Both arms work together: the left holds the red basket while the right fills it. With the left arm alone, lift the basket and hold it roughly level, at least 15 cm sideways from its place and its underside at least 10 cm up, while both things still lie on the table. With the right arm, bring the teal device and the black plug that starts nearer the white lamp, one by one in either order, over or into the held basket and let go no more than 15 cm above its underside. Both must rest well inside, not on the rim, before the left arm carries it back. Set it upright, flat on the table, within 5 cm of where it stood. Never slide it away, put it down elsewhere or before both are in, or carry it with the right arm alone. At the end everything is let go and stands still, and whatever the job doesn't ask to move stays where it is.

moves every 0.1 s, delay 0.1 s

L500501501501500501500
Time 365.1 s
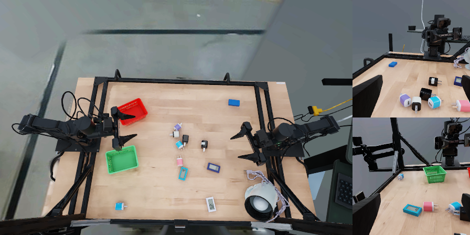C567 R565713305403504475475512596080 L461713328599498516516498401080

L501504505502498504500
L502508510504497508500
L502512516506495512500
L501517521507494516500
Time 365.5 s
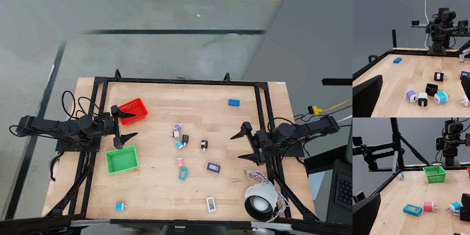C567 R565713305403504475475512596080 L461715331598504519519504402080

L500521525506493519500
L497523530505493522500
L493526532503493523500
L488528533499493524500
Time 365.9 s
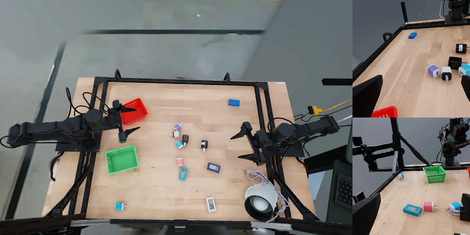C567 R565713305403504475475512596080 L461723342591528530525518405080

L484528533496493524500
L480528532492493524500
L477526529488493521500
L474523526485493517500
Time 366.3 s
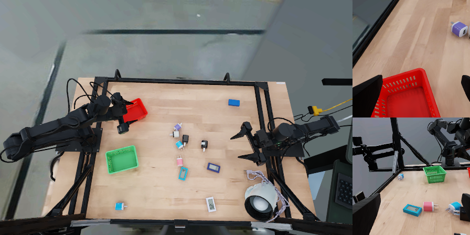C567 R565713305403504475475512596080 L454734355574558535528520406080

L473521523483493514500
L473517519482493510500
L475513516482493506500
L477510514483493503500
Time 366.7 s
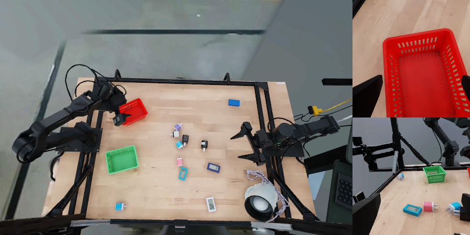C567 R565713305403504475475512596080 L444741362559577526534506406080

L479507512485493500500
L482504510487494498500
L486503507489495498500
L490502505492496498500
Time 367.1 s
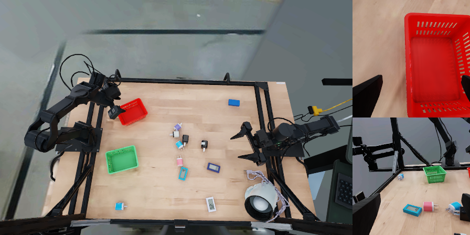C567 R565713305403504475475512596080 L436744367556582515543487411080

L494501503495497498500
L497500501
hold
hold
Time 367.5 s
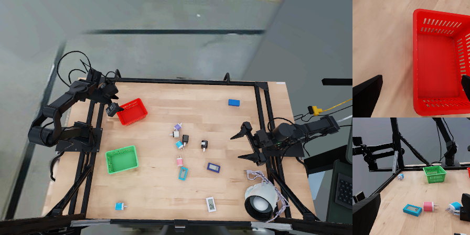C567 R565713305403504475475512596080 L433744369557581511546479414080

hold
hold
L501506501500500500460
L502512502500499500460
L502515502499499500460
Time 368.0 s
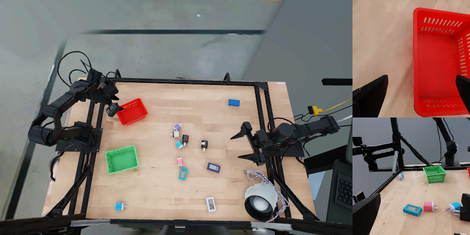C567 R565713305403504475475512596080 L434745369557581511546479414059

L501510501499499501478
L504509501500500501487
L507511502500500500495
L507513502
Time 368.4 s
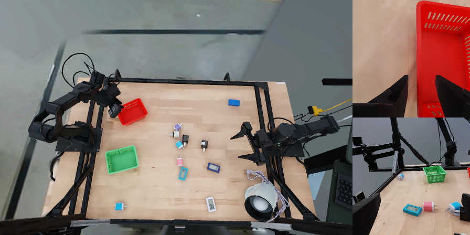C567 R565713305403504475475512596080 L434749369557582511547479414027

L505510501
L505509501
L506509502
L506509501
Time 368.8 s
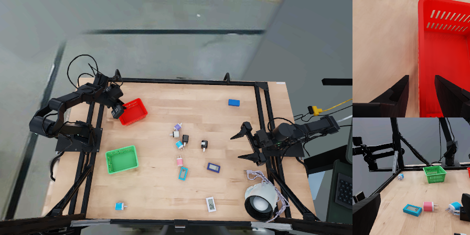C567 R565713305403504475475512596080 L437754370557582511547479414025

L505508501
L503505501
L502502500500500500475
L500501499500500500475
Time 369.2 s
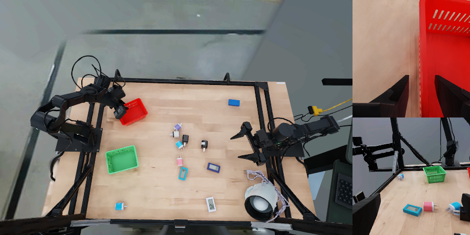C567 R565713305403504475475512596080 L439756371557582511547479414020

L500501499499500500486
hold
hold
hold
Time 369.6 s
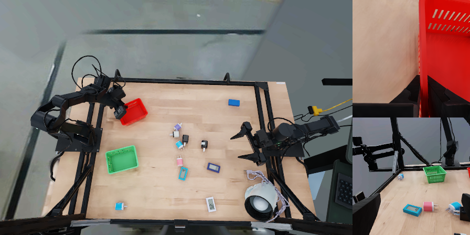C567 R565713305403504475475512596080 L439756371557582511546479414003

L499495500
L500489500498500499497
L501486501
L501485501498500499497
L500485500498500499497
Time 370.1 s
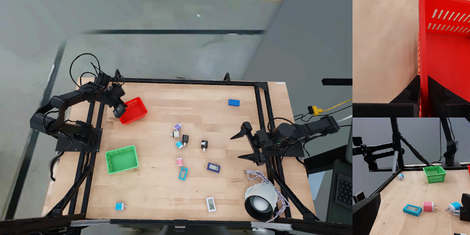C567 R565713305403504475475512596080 L439753371557582509547476415003

L500488500
L500494500
L501498501
hold
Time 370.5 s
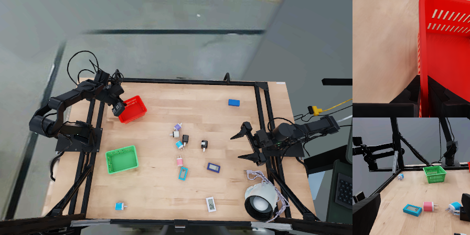C567 R565713305403504475475512596080 L439749370558581508547475415003

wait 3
L503499499
L509495499499501501497
L519491497499501502497
L528486495500501503497
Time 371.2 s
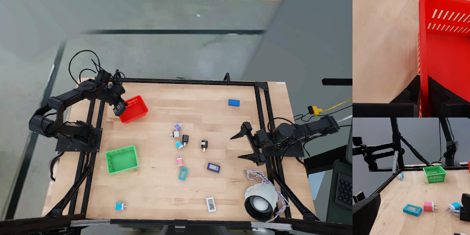C567 R565713305403504475475512596080 L440749370558581507546475415003

L535482490500501504497
L540477487
L544474480
L545472475
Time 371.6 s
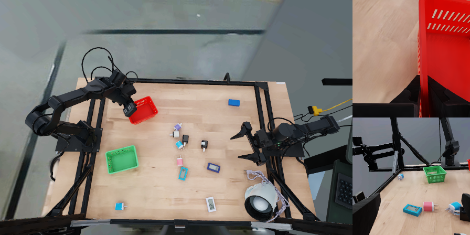C567 R565713305403504475475512596080 L455741366553584506546477414003

L543471470501499498497
L538472469501499497497
L531475470501499496497
L522480475500499496497
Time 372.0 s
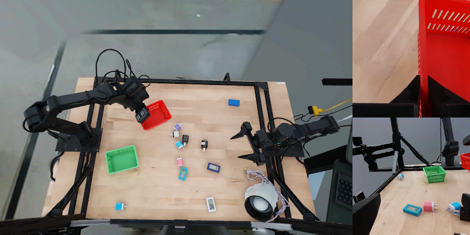C567 R565713305403504475475512596080 L471730354555583508546478414003

L513487484
L505494494
L502498499
hold
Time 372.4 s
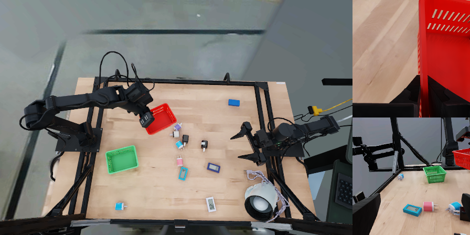C567 R565713305403504475475512596080 L476726348557582508546476415003

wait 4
R500499500502500499500
R499498499504499497500
R499496499506499496500
R498494498507498495500
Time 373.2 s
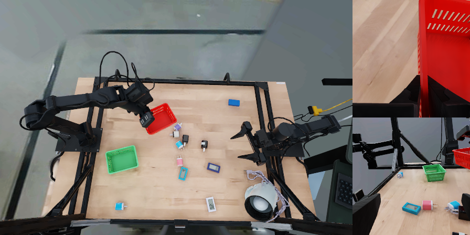C567 R565713305404507474475510596080 L476726349557582509546477415003

R497494497509498493500
R495493498511498492500
R493493496512496491500
R491494496513496490500
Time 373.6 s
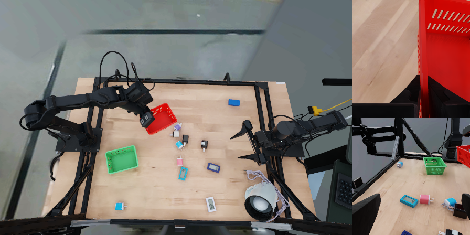C567 R564710304406520473472500596080 L476726349557582509546477415003

R488494494514495489500
R486495494514494488500
R483496493514493488500
R480498492515492487500
